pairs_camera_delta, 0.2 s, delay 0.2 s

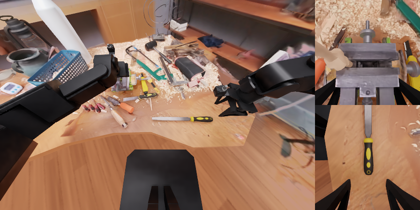R 250 15 376, -27 48 84, 3 -87 50, 54. L -211 -175 524, -10 -10 99, 99 -10 9, 74. Base. Camera 465, 0 -51 -86

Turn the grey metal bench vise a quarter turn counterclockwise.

R: position x=+0 y=+0 z=+0 rotation rx=+0.0 ry=+0.0 rz=-0.1 grip=+1 | L: position x=+5 y=-11 z=+0 rotation rx=+3.0 ry=-0.3 rz=-1.3 grip=-41 | base forward=+0 left=+0 turn_left=+0.0
